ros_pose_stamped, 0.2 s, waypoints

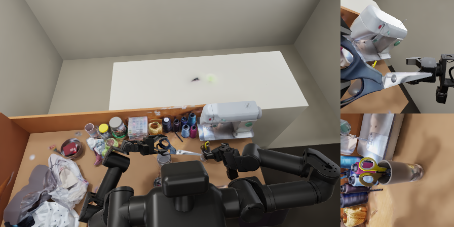R 315 -207 250, 57 20 -80, -36 93 -2, 106. L 346 52 307, 14 -93 -33, -82 7 -56, 62. Camera -94 38 1325, 53 -2 -85, -8 -100 -2
right_pose: {position: {x: 0.3150, y: -0.2075, z: 0.2504}, orientation: {x: -0.176, y: 0.931, z: 0.049, w: 0.316}}
right_gripper: {position: 0.1062}
left_pose: {position: {x: 0.3464, y: 0.0519, z: 0.3069}, orientation: {x: 0.421, y: -0.697, z: 0.536, w: 0.221}}
left_gripper: {position: 0.0620}

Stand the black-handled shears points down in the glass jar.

right_pose: {position: {x: 0.3152, y: -0.2076, z: 0.2505}, orientation: {x: -0.176, y: 0.931, z: 0.049, w: 0.317}}
right_gripper: {position: 0.1066}
left_pose: {position: {x: 0.3292, y: -0.0035, z: 0.3396}, orientation: {x: 0.272, y: -0.785, z: 0.524, w: 0.188}}
left_gripper: {position: 0.0252}
